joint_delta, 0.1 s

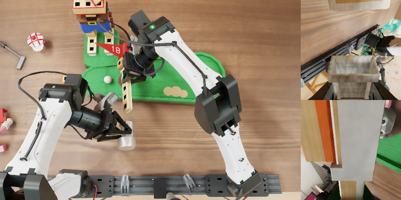R joints 34 137 126 -77 -39 33, 330 103 124, -33 55 -77, -7 -83 -56, 16. L joints -5 79 52 -80 53 1, 152 103 165, -24 -79 -57, 17 -61 77, 38. Camera 32 22 907, 28 1 -96, -1 -100 -1

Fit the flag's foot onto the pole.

R500504508500498498484 L487531520505536477487
